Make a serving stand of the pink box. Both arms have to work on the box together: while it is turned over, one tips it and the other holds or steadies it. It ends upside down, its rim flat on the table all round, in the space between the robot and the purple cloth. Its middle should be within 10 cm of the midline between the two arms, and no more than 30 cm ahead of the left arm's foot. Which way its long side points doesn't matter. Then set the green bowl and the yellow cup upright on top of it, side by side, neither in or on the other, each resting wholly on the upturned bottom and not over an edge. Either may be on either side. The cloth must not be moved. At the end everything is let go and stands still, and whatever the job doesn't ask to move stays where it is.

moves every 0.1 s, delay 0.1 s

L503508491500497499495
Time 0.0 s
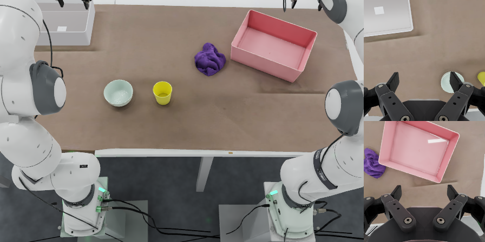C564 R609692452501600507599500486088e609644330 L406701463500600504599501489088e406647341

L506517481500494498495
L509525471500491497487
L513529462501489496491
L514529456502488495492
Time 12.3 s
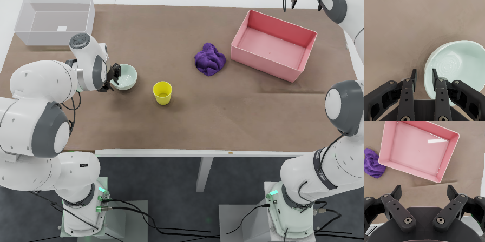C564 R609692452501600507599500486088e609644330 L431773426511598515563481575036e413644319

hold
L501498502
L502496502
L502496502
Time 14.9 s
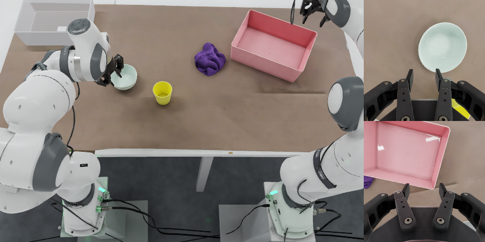C564 R625712453498600505596503473060e612644332 L440752420511599513565483574042e416647301

R516531505501508505490 L536489485500499500505
R519534505501509505491 L541488483499499500505
R515528504501507505500 L533490487
R516530504500508505500 L534489486500499501500
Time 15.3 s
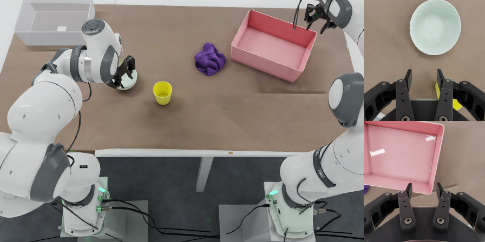C564 R631721454496600505594506467051e613645334 L451750415511599511565484574047e416647298

R517531505500508505500 L536489486
R520534506500508505500 L541488484500500501500
R516529505501507504500 L534490487
R513530505501506504500 L533493487
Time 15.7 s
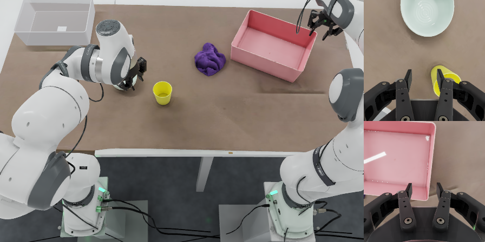C564 R637730455493600504592508461051e614646337 L462747411510599511566485573047e417648296

R509530505501505504500 L531496488
R507529504501504503500 L531499489500499500500
R506527504501504503500 L528500490
R505522504501503503500 L524500492
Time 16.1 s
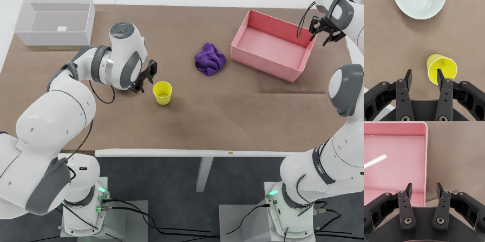C564 R640738455492600504590509457051e615647340 L471746408510599511567485573047e417648295

R502518504501503503500 L517505496
R501514503501502503500 L512509499
R499512503501501502500 L509512501
R499511503 L508514503
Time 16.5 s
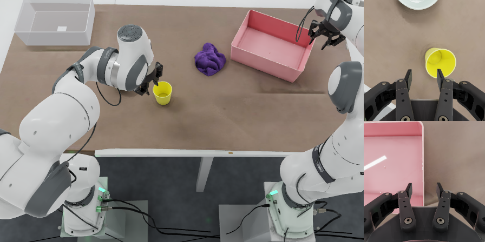C564 R641743456491600504589510455051e615647342 L474747406509599511567486573047e418648295

R498510503 L508515504499499499500
R498510503 L508515505
R498510503 L507515505
R497508503502501502500 L506512506
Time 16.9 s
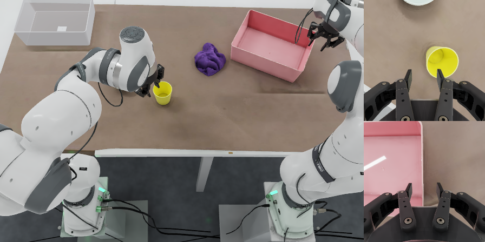C564 R641745456492600504589509455051e615647343 L475749405509599509568487573047e418648297

R497506503502501502500 L505509506
R497504502502500502500 L504507506
R497502502 L503506505
R497502502 L503505505
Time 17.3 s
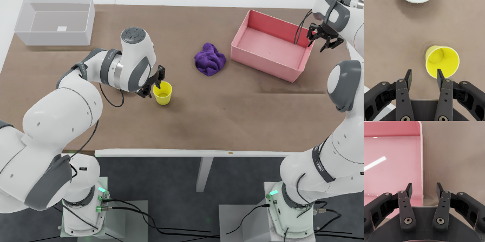C564 R641747456491600504589510455051e616648343 L476750406509599509567487573047e418647299

R498501501 L502505504
L501505502
L500503501
hold
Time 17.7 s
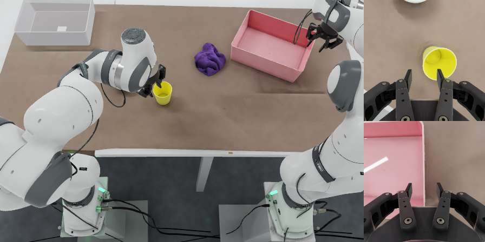C564 R640747457490599505588511455051e616648343 L477752407510599510566486574047e418647300

hold
L498499500
L497499500
L497499500
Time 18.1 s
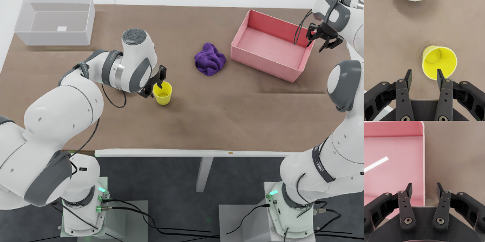C564 R640747457490599505589512455051e616648343 L477752407510599510566486574047e418647300

L497499500
L497499500
L498499500
L498499500
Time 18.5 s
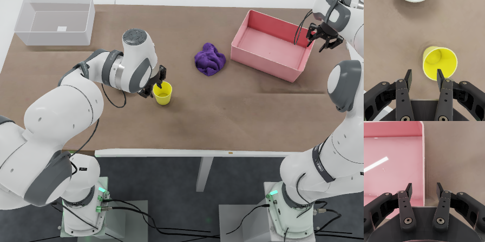C564 R641747457490599505589512455051e616648343 L477752407510599510567486573047e418647300

L498499500
hold
hold
hold
hold
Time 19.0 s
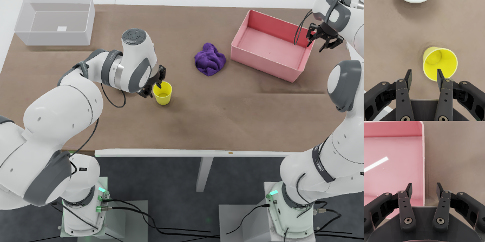C564 R641747457490599505589512455051e616648343 L476752407510599510566486574047e418647301

R498509500 L501508501
R497519501 L501518502
R496530501 L503529502
R495538503 L505538503
R494540504 L508540503
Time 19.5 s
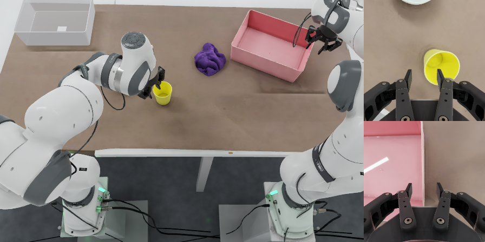C564 R640752456490599506588512455051e616648344 L475757407509599512566485573047e418647302

R493539506 L509540504
R494528507499499500460 L509529505498500500460
R495517507499498500460 L507518505498500500460
R496508507500499500460 L505509505498499500460
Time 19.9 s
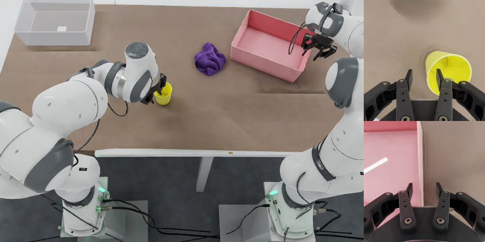C564 R640761456489599505589512455032e616649346 L477766407509599512567485573030e419646308

R496503507500499500468 L504504505498499500470
R496502507500499500484 L504502505499499500485
R497503505500499500493 L504502505499499500495
R498503505 L504503503
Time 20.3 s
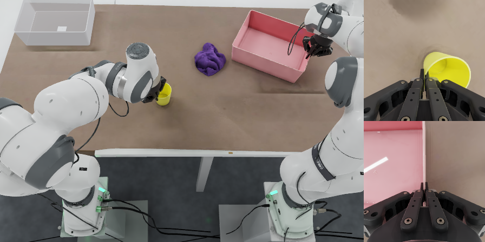C564 R639761456489599506589512455003e616649347 L477766407509599512566485573004e419646309

R498503505 L503503503
R498503505 L503503502
R498503505 L502503501
R499503503 L501502499
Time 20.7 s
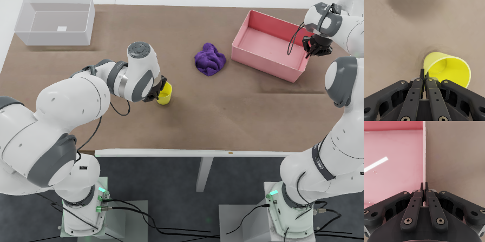C564 R639761457489599506589512456003e616649347 L477766409509599512566485574004e420646310

R499503502 L501502498
R500503501 L500502497
R500489500 L500496497
R499476499 L500489497
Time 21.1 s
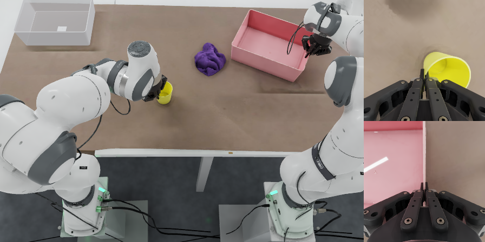C564 R639761458489599506589512456003e616650348 L478766409509599511566485574004e420646311

R496461496 L499483498
R493449493 L499477501
R492439489 L498472504
R493445486 L497474504
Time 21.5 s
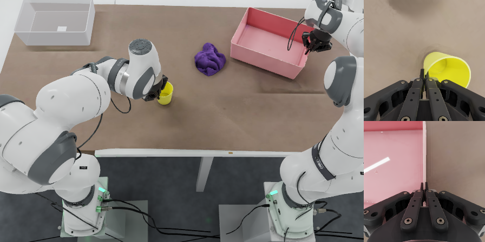C564 R637755459488599505590513458003e615649347 L479764409509599509566488574004e420646311

R493443482 L495472504
R494445479500502498497 L494472504
R495448478499502497497 L493472504
R496451479499502497497 L492473503
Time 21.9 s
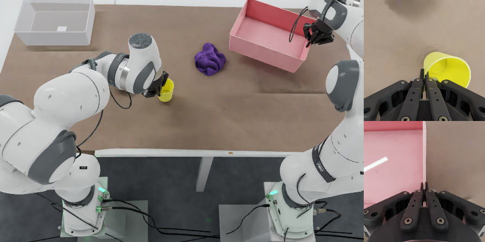C564 R633743458487599505590514458003e615648343 L479760410510599508566488575004e420646311

R498457480500503497497 L492475502503501500497
R500462482500503497497 L492476502503501501497
R502467482500503497497 L492478502503502501497
R502470482499503497497 L492479502503502501497
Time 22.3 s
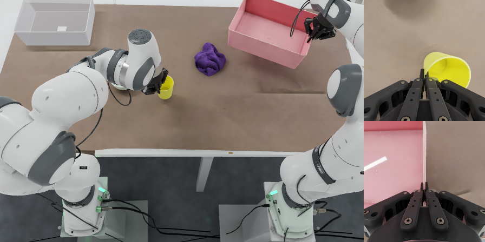C564 R631736457486599506589515458003e614646340 L479758411509599508565488575004e419646310

R502472482499502497497 L492480502503502500497
R502472483499502497497 L492480501503501500497
R503472483500502496497 L492480501503502500497
R503471483500503496497 L492480501503502501497
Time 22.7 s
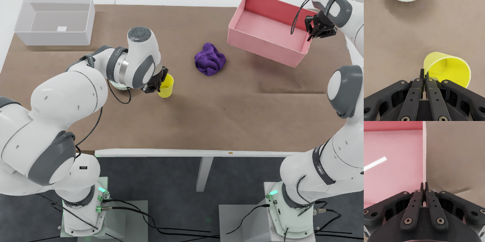C564 R631733457486599505590515458003e614646339 L479756412510599508565488575004e419646310

R504474483500503497497 L492481500503502501497
R504477483500503497497 L492482500503502501497
R505479483500503497497 L492483499503502501497
R505481483500503497497 L492484499503502501497
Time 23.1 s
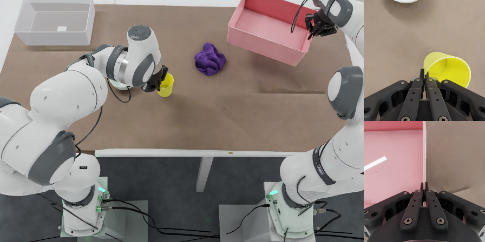C564 R630732457487599505590514458003e614646338 L479756412510599508565488575004e419646310

R505481483499503497497 L492484499503502500497
R505481483499503497497 L492484499503502500497
R504482485500502497497 L493485499503502500497
R503486490 L496489498502502500497
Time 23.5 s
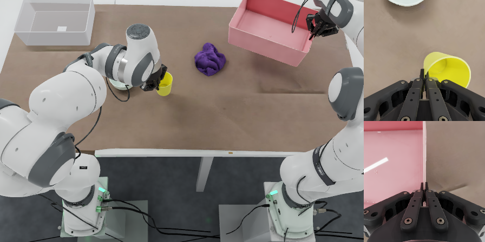C564 R631729454489599504589512456003e614645336 L477753413509599509566487574004e419646308

R501492493 L499494496
R500499496 L501499496
R500504498 L502503497
R500505501 L503505497
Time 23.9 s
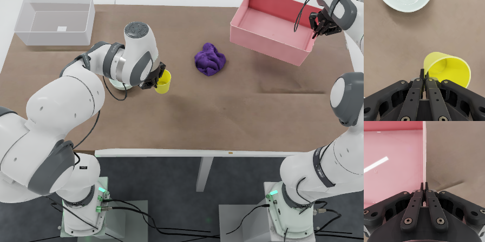C564 R631726452490599505589512456003e614644333 L476751412508599511567487573004e419646305

R500504503 L503504499
R500502504 L503502500
R500500505 L503501501
R501500505 L503501502
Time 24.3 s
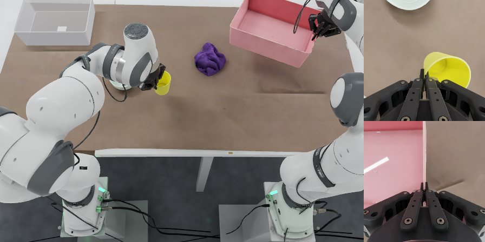C564 R631727451490599505589511456003e613644332 L476751411509599510567487573004e419646305

R501500504 L503501502
R501501504 L502501502
R501501503 L502501502
R501501502 L502501502
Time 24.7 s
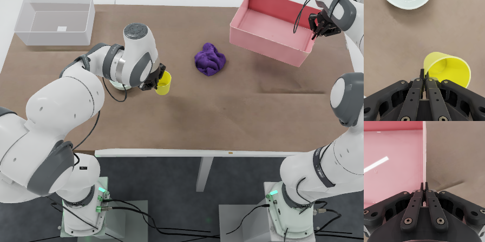C564 R631727452490599505589512456003e613644332 L477751412509599510567486573004e419646305

R500501502 L502502501
R500501502 L501502501
R500501502 L501502501
R500501502
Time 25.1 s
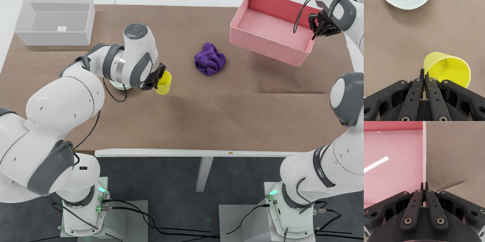C564 R631727452490599505589512456003e613644333 L477751412509599510566486573004e419646305

R500501502
hold
hold
hold
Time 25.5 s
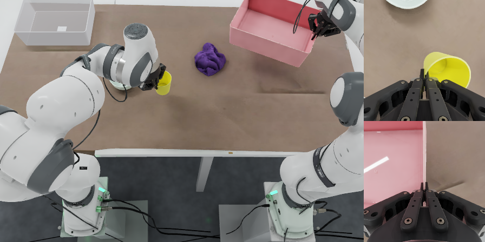C564 R631727452490599505589511456003e613645333 L477752412510599510566486573004e419646306

R500498501
hold
hold
R489502492500498501497 L499498508
R477504483500496501497 L498498516
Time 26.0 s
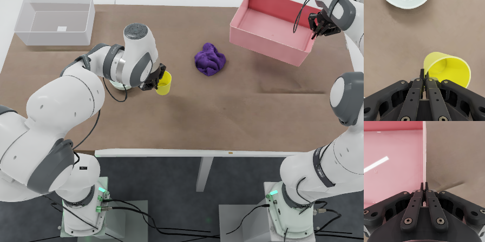C564 R631727453490599506589511456003e613645333 L477752412510599510566486573004e419646307

R466505475500495501497 L496498523
R459505466500494501497 L494499528
R457503460501494500497 L492500531
R467500463502496500497 L493500526
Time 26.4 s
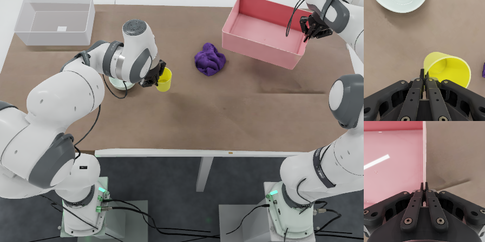C564 R621729449489599503592511462003e612644330 L477751417511599510566485574004e419646310

R468500462502496500497 L493500527
R468501461502496500497 L492499530
R465503459502495500497 L491499533
R471503464502496500497 L492499529
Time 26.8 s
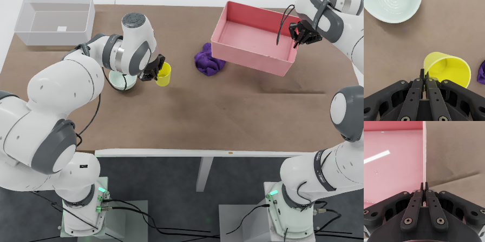C564 R610730442489599502594511467003e611643323 L476751424511599510566485574004e419645317

R469503463502496500497 L492499530
R468503463502496500497 L492499532
R465504461502495500497 L491499535
R471503465503496501497 L492499530
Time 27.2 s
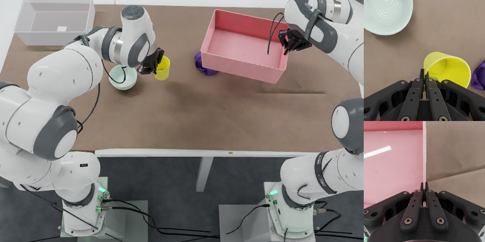C564 R600731435489599501595510472003e610643317 L475751431511599510566485573004e418645324

R470503464503496501497 L492499530
R468503463503496501497 L492499531
R463504461502496502497 L491498533
R469503466502497502497 L492498528
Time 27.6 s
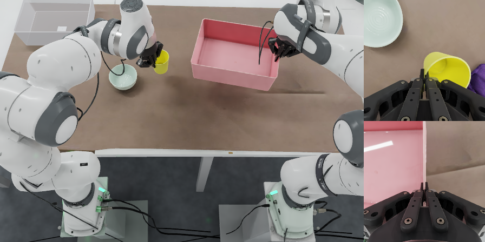C564 R590733428491600501597509478003e609643311 L474750439512599510567485573004e417646331

R467503465502496503497 L492498529500499503497
R466503465502496503497 L492498529500498503497
R462504462502496504497 L491497532499498503497
R468503466502497504497 L491497527499498503497
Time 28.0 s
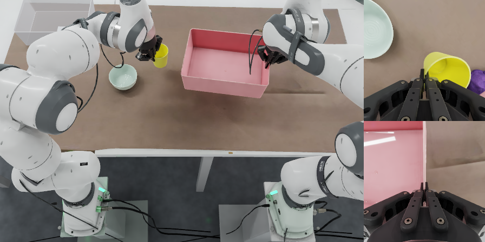C564 R580734421492600500598508483003e609643306 L473750447512599511568484572004e415647338

R467503465502497504497 L491500527499497503497
R466503464502497504497 L491502527499497503497
R462503462502496504497 L490504529499497503497
R469503467502497503497 L491503524499498503497
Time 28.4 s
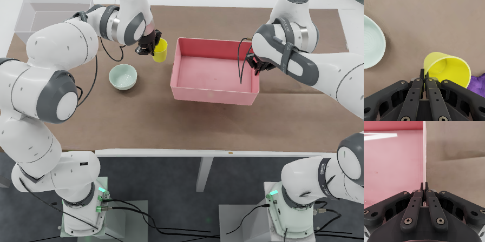C564 R570735414491600499599509489003e609643302 L472751454512599511567484572004e414649345

R469503466502497503497 L492506522498498503497
R468503466502497504497 L492509519499498503497
R464504464502497504497 L492511518499497503497
R471503468502497504497 L493509515499497503497
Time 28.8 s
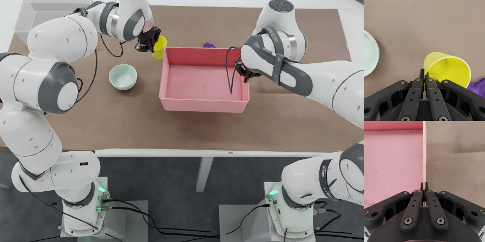C564 R559737407491600499599509494003e609644300 L471754459512599510568484572004e413651351

R474512469502498503497 L494513513500497503497
R476520471501498504497 L495517511500497503497
R475528470501498504497 L496521509501497503497
R483523475501499503497 L497516508501498503497
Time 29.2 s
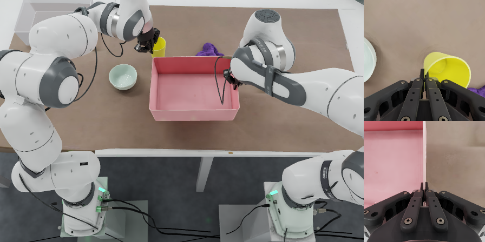C564 R550741401491600499600509499003e609644298 L470759461512599509567486572004e412653355

R491529482501500503497 L498513507502498503497
R497533488501501503497 L498508506502498503497
R499536492500502503497 L497505505502497503497
R499535493499502503497 L496503504502497503497
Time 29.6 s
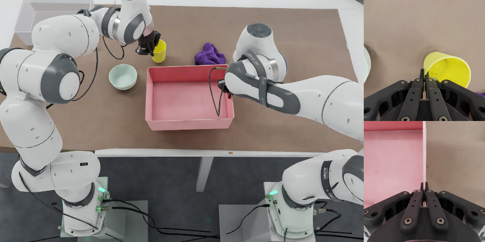C564 R548749397491600501600509501003e609644299 L471764462512599508568486572004e412654358

R498527494499501503497 L496502504502497503497
R497523495499501503497 L496503504502498503497
R497519495499501503497 L496505504502498503497
R498518495499501503497 L496506503502498503497
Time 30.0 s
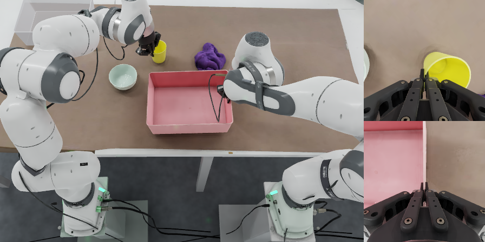C564 R548756397491600501600509500003e607644301 L471765462512599508568486572004e412655358

R498516494499501503497 L495506503502497503497
R498513494499501503497 L495504503502497503497
R498513494500501503497 L495504503502497503497
R498513494500501503497 L495504502502498503497
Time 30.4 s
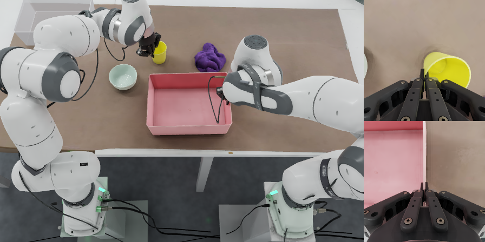C564 R548759397491600501600509500003e607643303 L471766462512599508567486573004e412655359

R499515494499501503497 L495506502502498503497
R500516493 L495507502502498503497
R500514493 L495507502501498503497
R501512493 L495507502501498503497
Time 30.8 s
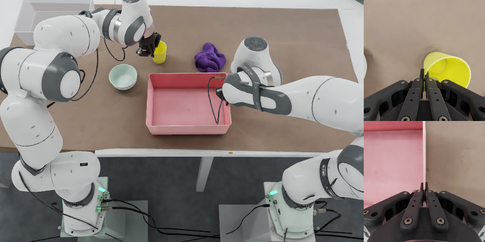C564 R547760398490599501599510499003e607643304 L471766462512599509568485572004e412655359

R501511493499500502533 L495507502501498503533
R501510493499500502533 L495507502501498503533
R501510493499500502533 L495507502501498503532
R501510492499500502519 L497504502501498502519
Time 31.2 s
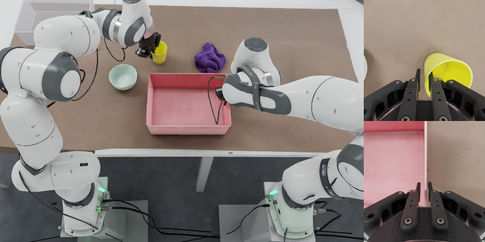C564 R547761398489599501599511499030e607643304 L470768462510599509567486573028e412655360

R502509493499499501506 L498499501501498501508
R502506495 L499496501
R501502498 L499495500
L499495500
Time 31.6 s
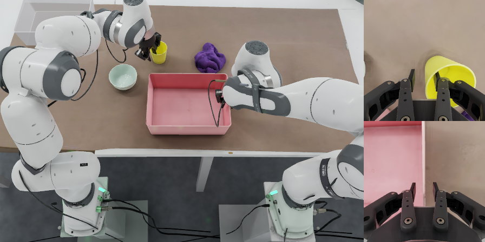C564 R548763396488599500599512499037e607643304 L470769463510599510566486574036e412656361

L499495499
L499495499
L499496499
L499497499
